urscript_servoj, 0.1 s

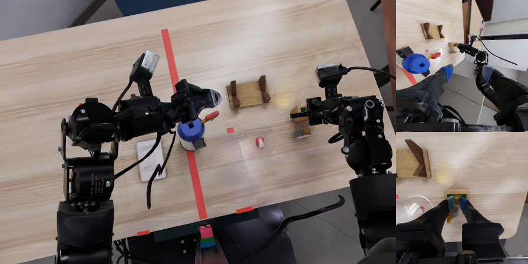R joints 8 32 2 70 29 9 -61, 298 -309 67, 33 -2 -94, -4 -100 0, 9. L joints -26 -14 16 97 -79 27 78, 298 -35 281, 14 -87 -47, -9 -48 87, 62. Camera 148 15 779, 21 -5 -98, -21 -98 1
servoj([0.1428, 0.5583, 0.0429, 1.2263, 0.5078, 0.1493, -1.0586]) # right
rq_move(231) # right
servoj([-0.4570, -0.2391, 0.2826, 1.6964, -1.3721, 0.4720, 1.3662]) # left
rq_move(85) # left

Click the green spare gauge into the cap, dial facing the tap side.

servoj([0.1380, 0.5635, 0.0514, 1.2514, 0.5130, 0.1448, -1.0820]) # right
rq_move(255) # right
rq_move(84) # left
